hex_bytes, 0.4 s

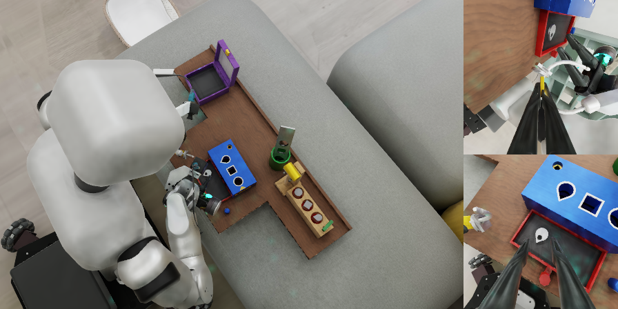R -72 1059 282, 33 71 62, 88 0 -47, 26. L -136 1051 347, 35 54 -77, 43 -82 -38, 4. Camera 1145, 0 95 30, 100 0 0

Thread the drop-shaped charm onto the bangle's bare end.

7C28028B67FF8027FF621800800800800800800FFF
